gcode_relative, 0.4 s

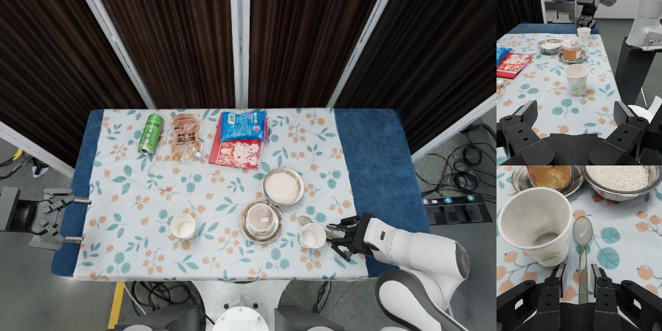R 320 -297 38, 28 58 -77, 90 -44 0, 28. L 322 368 180, 2 -90 -43, -100 -2 0, 85. Camera 185 -35 882, 39 -1 -92, 1 -100 2

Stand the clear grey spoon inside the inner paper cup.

T1 G91 G1 X0.5 Y-0.5 Z-6.1
T2 G91 G1 X0.0 Y0.0 Z0.0 A0.0 B0.0 C0.0 S84.7
